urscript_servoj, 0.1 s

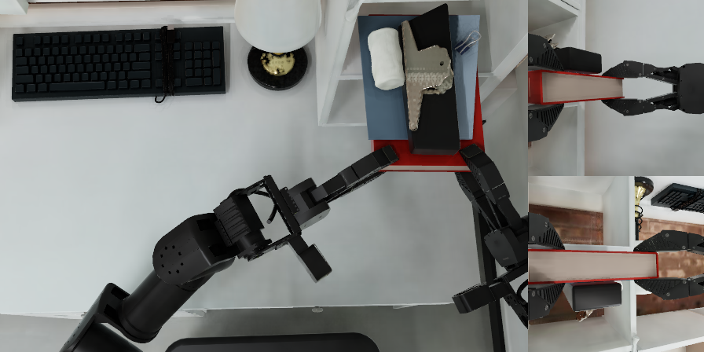R joints -14 -123 59 -142 4 8 -52, 412 -303 289, 91 42 0, 0 0 100, 37. L joints -22 15 -37 -121 -57 -10 -36, 411 -178 288, 48 -88 1, 0 -1 -100, 37. Camera 154 17 1198, 25 -1 -97, -2 -100 0
servoj([-0.2413, -2.1490, 1.0379, -2.4782, 0.0753, 0.1382, -0.9023]) # right
rq_move(167) # right
servoj([-0.3783, 0.2610, -0.6540, -2.1177, -0.9965, -0.1785, -0.6352]) # left
rq_move(166) # left

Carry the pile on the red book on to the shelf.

servoj([-0.2329, -2.0098, 0.8904, -2.3247, 0.0576, 0.0886, -0.7662]) # right
rq_move(255) # right
servoj([-0.5195, 0.2578, -0.6638, -1.9426, -0.9371, -0.2052, -0.5702]) # left
rq_move(255) # left
